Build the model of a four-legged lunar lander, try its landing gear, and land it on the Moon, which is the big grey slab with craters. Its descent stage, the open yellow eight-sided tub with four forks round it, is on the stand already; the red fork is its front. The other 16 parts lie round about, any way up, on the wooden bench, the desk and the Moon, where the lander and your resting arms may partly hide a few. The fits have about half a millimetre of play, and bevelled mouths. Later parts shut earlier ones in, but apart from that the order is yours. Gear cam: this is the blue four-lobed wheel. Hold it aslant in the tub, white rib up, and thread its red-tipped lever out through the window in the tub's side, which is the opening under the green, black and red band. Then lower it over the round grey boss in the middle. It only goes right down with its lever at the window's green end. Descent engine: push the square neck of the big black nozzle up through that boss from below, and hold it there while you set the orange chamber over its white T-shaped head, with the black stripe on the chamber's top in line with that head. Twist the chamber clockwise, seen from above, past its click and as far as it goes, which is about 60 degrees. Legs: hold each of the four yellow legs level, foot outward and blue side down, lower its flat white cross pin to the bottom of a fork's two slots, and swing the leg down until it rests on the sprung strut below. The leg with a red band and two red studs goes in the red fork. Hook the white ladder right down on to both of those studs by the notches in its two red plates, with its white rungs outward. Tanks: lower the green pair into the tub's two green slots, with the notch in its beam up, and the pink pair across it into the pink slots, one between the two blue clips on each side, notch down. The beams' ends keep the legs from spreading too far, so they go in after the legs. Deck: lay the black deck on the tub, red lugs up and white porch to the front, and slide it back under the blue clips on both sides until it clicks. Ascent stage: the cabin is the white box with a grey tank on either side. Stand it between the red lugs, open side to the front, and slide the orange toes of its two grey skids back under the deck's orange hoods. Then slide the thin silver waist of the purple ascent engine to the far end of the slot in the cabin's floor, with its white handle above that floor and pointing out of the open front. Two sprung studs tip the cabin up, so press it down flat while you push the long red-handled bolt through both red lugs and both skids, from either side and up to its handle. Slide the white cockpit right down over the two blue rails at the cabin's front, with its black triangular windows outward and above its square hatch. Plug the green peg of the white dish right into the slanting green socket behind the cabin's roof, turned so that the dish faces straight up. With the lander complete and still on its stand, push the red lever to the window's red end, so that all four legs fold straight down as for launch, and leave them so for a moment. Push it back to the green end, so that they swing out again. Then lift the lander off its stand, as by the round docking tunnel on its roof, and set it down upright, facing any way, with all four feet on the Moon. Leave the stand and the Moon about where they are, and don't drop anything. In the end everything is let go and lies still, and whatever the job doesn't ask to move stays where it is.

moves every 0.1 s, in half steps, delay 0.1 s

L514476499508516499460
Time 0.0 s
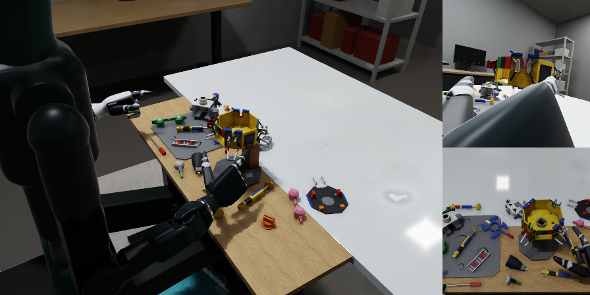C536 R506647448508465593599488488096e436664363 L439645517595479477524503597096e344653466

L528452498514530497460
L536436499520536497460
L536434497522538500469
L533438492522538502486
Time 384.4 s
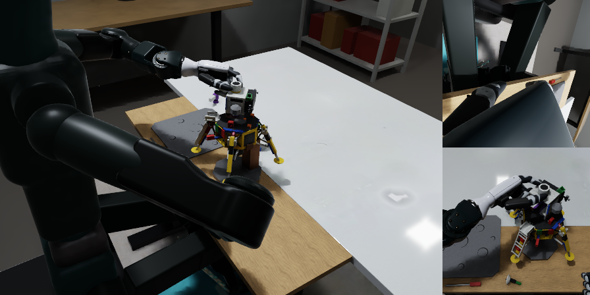C536 R474664424457571555453430553028e508597343 L512610472561504421579505561028e415601536

L502510496
L502508500
L500512500
L500514500e506488500
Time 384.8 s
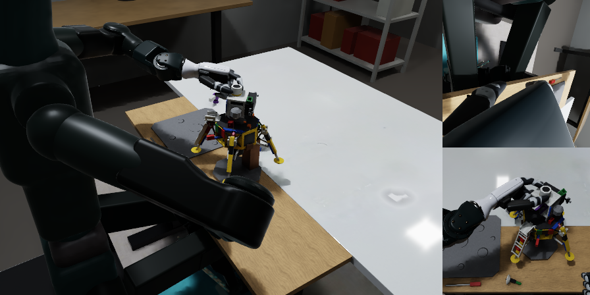C536 R474664424457571555453430553028e508597343 L512611471560505420580505560028e417598536

L500512500e508482501
L500514498
L500510500
L500510500
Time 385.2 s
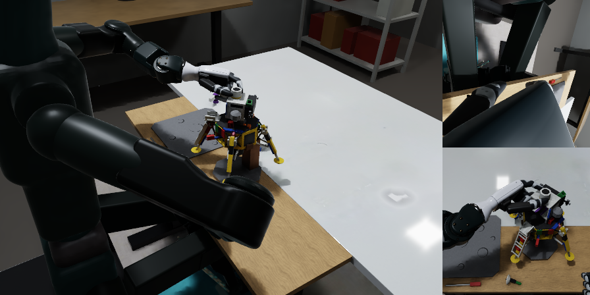C536 R474664424457571555453430553028e508597343 L512613471560504420580505560028e418596536

L500512500
L500518500
L500516502
L500512502e504492500
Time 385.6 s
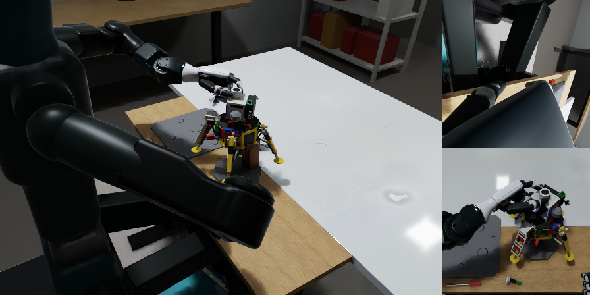C536 R474664424457571555453430553028e508597343 L512614471560504420580504560028e418597536

L500508500e504490500
L500508500
L500508500
L500508500
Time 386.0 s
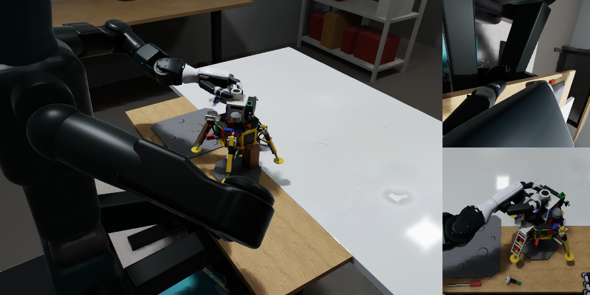C536 R474664424457571555453430553028e508597343 L512615471560504420580504560028e418596536

L500506500
L500504500
L500504500
L500504500
hold
L504502498502500502490
L510502497
L514502497502500504490
L514500497
L512498499
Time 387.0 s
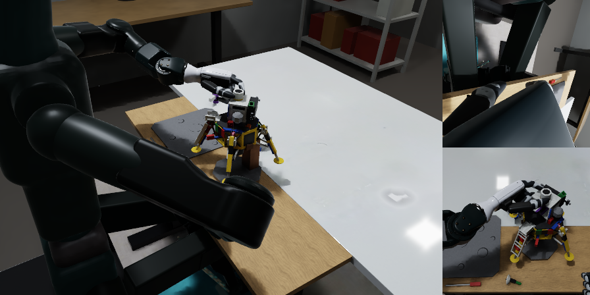C536 R474664424457571555453430553028e508597343 L514615470560505420580505560028e420595535

L512496501
L508496501
L506496502e506490498
L504498500e506490498
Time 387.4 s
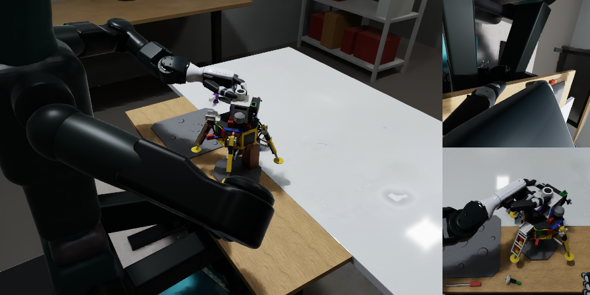C536 R474664424457571555453430553028e508597343 L515615470560506420580506560028e421594535

hold
hold
hold
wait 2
L502500502500500500523
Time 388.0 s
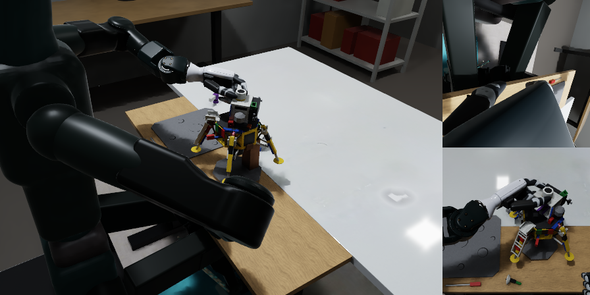C536 R474664424457571555453430553028e508597343 L515615470559506420580506560028e421593535

L500502502500500502523
L500502502500500502517
L496500496500502500505
L485490513
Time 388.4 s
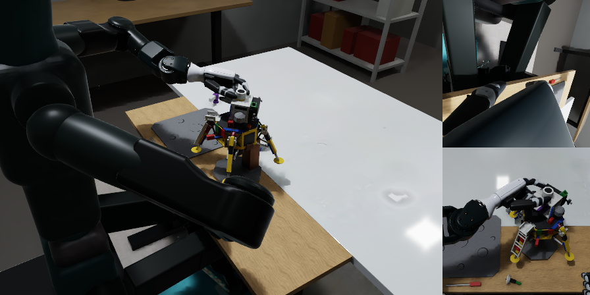C536 R474664424457571555453430553028e508597343 L516615471560506421579506561037e421593535

L476480530
L464484550510502495500
L460492559519502487500
L456504557529502484500
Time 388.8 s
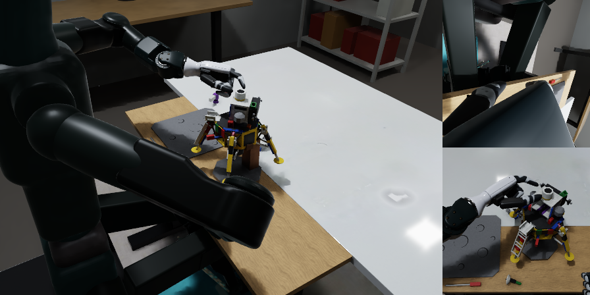C536 R474664424457571555453430553028e508597343 L512613478561508421579501561037e416591538

L454518553533502484500
L454526547535502487500
L458528547535500489500
L461530545537502489500
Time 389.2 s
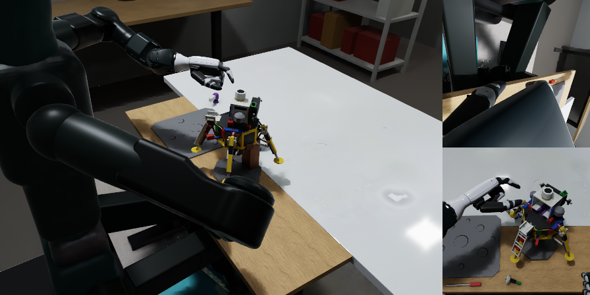C536 R474664424457571555453430553028e508597343 L505616488562520424579476557037e407588542

L463532543537502491500e455500513
L465534542537502493500e459502511
L467538542537502493500
L469540540538502495500
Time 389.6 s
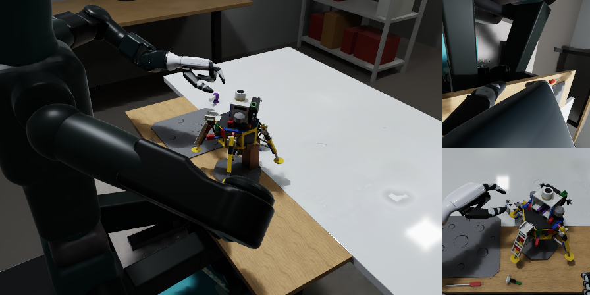C536 R474664424457571555453430553028e508597343 L499621496563535431576455546037e400587545

L471544542538502497500
L473542544538502497500
L475542546538500499500
L477544546538500499500
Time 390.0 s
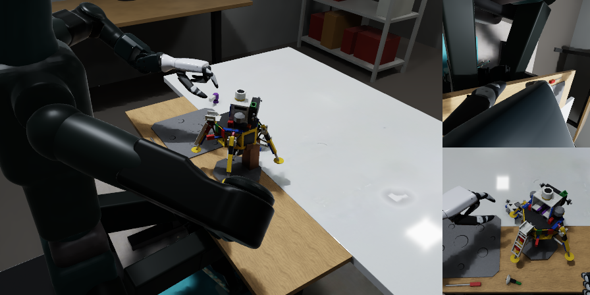C536 R474664424457571555453430553028e508597343 L494629504563551442575441530037e395585546

L479542545540502499500
L483544547540502501500
L482544549540500501500
L484544551540500503500e486508501
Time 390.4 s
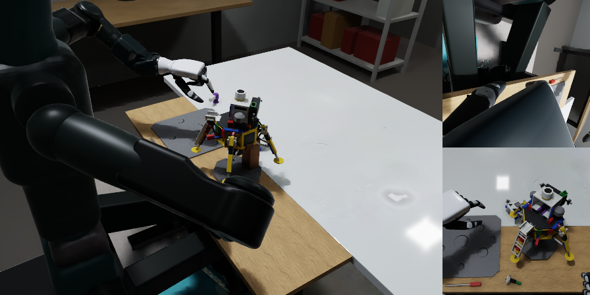C536 R474664424457571555453430553028e508597343 L490638514564564458574434511037e393585546

L486544551540500505500e486512501
L486546557538498505500
L486546557538498505500
L486546557540498505500
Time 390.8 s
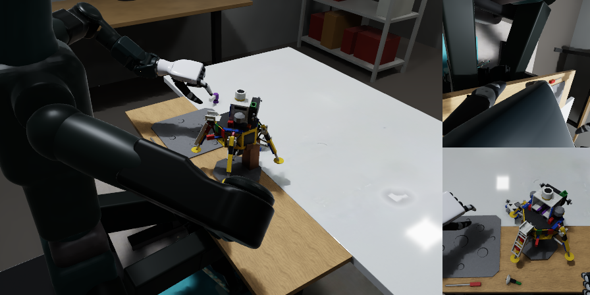C536 R474664424457571555453430553028e508597343 L489645524564574478574433491037e392586546

L488546557540498507500
L490546557540498507500e492524497
L492544556540500507500e492532497
L492544558536496507500
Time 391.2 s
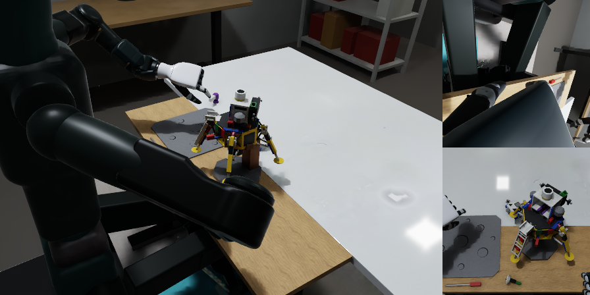C536 R474664424457571555453430553028e508597343 L487653537562578502575441472037e392587546

L492544560537496509500
L496540558537496509500
L496538558537496509500e498538494
L498536556539498509500e495544492
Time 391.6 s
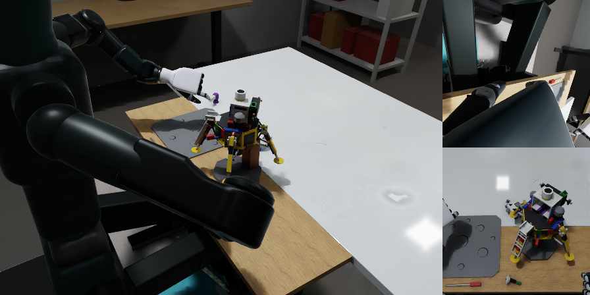C536 R474664424457571555453430553028e508597343 L486660550559577525578454459037e393591545

L494540558535494509500
L492542554535494511500
L498534550537496509500
L501530546539496509500e509542487
